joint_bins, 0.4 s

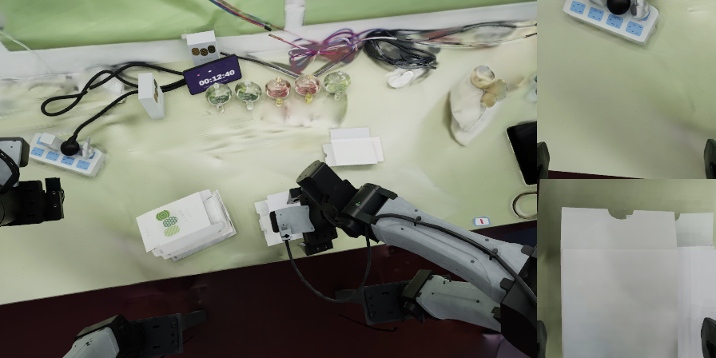R joints 41 82 45 -33 -16 -54, 196 -81 62, 8 43 -90, 98 11 14, 94. L joints 14 72 81 -72 -5 17, 270 393 251, 41 19 -89, 1 -98 -20, 94. Camera 62 3 809, 31 -4 -95, -14 -99 0

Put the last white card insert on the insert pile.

97 133 156 87 114 105 244 128 128 128 128 128 128 246
